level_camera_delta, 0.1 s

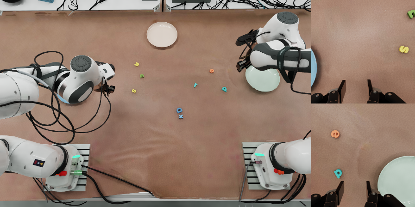R 450 872 484, -1 100 0, 91 1 42, 44. L -278 911 375, -3 99 13, 98 6 -19, 42. Camera 1027, -1 95 32, 100 1 0

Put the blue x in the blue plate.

R500500500500500500499 L595502480495491499501
